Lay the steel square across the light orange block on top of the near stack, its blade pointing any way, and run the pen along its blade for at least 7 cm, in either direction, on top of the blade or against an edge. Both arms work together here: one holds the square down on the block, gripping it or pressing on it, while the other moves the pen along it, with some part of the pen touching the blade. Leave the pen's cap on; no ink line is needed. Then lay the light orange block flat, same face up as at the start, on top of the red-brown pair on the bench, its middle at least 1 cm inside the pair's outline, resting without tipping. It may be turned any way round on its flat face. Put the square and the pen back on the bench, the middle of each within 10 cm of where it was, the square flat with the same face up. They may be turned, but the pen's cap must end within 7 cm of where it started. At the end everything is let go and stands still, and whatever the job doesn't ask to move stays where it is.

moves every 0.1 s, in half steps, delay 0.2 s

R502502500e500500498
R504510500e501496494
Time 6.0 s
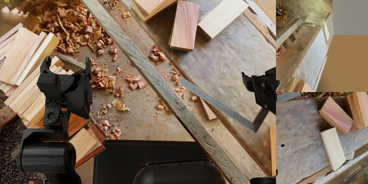C579 R587711308476583551592503538105e645686228 L449709321505527596600498496105e450740208

R510520499498500498500e504494485
R516528496e506488481
R521536493496498497500e507484475
R527542491493496495500e509480473
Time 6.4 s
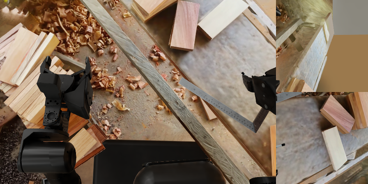C579 R588713308476583550592504539105e646685226 L449709321505527596600498496105e450740208

R529544488493496495500e509476473
R531546486493494493500e509474471
R532546482493490491500e509470475
R532544480491488491500e507468477
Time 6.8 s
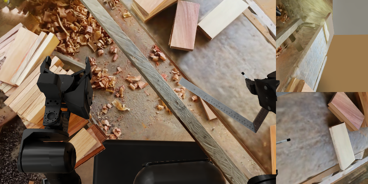C579 R593720308476585547591503541105e647681222 L449709321505527596600498496105e450740208

R532540478491486491500e506466481
R528536479491484491500e505468487
R523532475489482491500e505470491
R519528476489482491500e503472496
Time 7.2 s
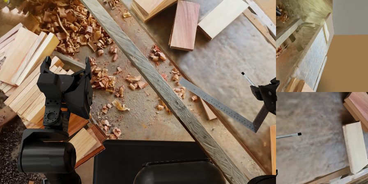C579 R600729304477589540587500550105e649675218 L449709321505527596600498496105e450740208

R515522478489484493500e502474498
R512518480491488495500e502480500
R508514487493490495500e500486500
R503510492496494497500e500492502
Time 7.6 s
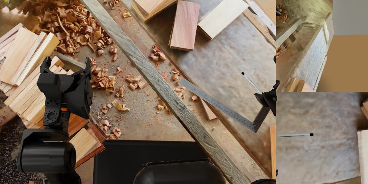C579 R603734300477592531580500560105e649670217 L449709321505527596600498496105e450740208

R502504496e500496500
hold
hold
hold
